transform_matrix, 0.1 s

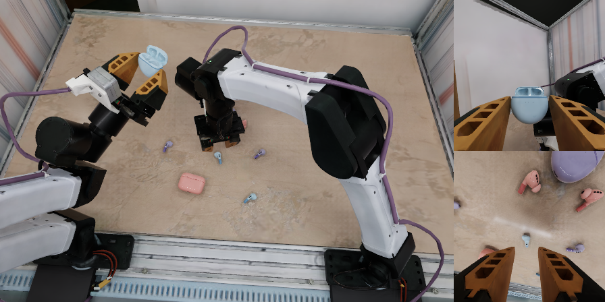R 259 40 48, -5 1 -100, 30 -95 -2, 33. L 267 165 294, 73 -55 40, -58 -81 -5, 49. Camera -125 8 716, 48 1 -87, 6 -100 2
right matrix: 0.953 0.300 -0.047 0.259 0.300 -0.954 0.009 0.040 -0.042 -0.022 -0.999 0.048; gripper: 0.033
left matrix: -0.354 -0.582 0.732 0.267 0.197 -0.811 -0.550 0.165 0.914 -0.050 0.402 0.294; gripper: 0.049

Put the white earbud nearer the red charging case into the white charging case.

right matrix: 0.947 0.314 -0.061 0.257 0.314 -0.949 -0.007 0.044 -0.060 -0.013 -0.998 0.035
left gripper: 0.045
